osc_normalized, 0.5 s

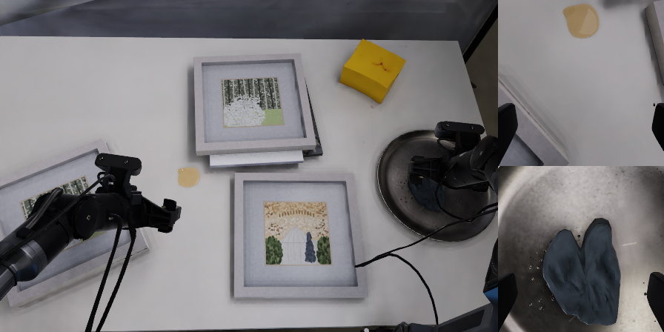R 329 -438 62, 27 -6 -96, -17 -98 1, 98. L 267 141 114, 34 -32 -88, -30 -93 22, 100. Camera 1 3 860, 42 -6 -91, -5 -100 4

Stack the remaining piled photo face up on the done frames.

[-0.033, 0.062, 0.001, 0.034, -0.011, 0.021, -0.57, -0.011, -0.058, -0.015, -0.002, 0.012, 0.013, -1.00]
